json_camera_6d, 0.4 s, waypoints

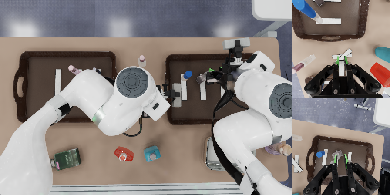R 248 -92 743, -10 -34 94, 99 -16 5, 31. L 7 8 782, 12 10 99, 2 99 -10, 23. Camera 854, 3 -10 -99
{"right": {"position": [0.248, -0.092, 0.743], "rotation": [-0.138, -0.926, -0.351, 0.985, -0.165, 0.048], "gripper": 0.031}, "left": {"position": [0.007, 0.008, 0.782], "rotation": [0.992, -0.030, -0.119, 0.018, 0.995, -0.100], "gripper": 0.023}}

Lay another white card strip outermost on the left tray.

{"right": {"position": [0.100, -0.058, 0.745], "rotation": [-0.427, -0.877, -0.220, 0.890, -0.451, 0.074], "gripper": 0.031}, "left": {"position": [-0.131, -0.036, 0.748], "rotation": [0.871, -0.485, -0.077, 0.479, 0.874, -0.077], "gripper": 0.000}}
